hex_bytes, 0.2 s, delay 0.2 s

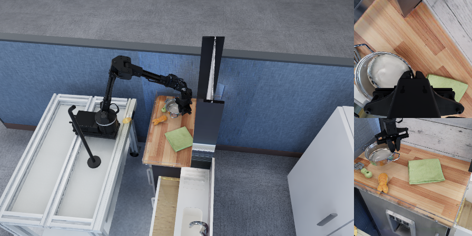R 31 961 800, 0 100 0, 66 0 -75, 8. Camera 1028, 0 78 62, 100 0 0

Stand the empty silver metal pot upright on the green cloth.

77B8D87F77FD7FB80AFFF
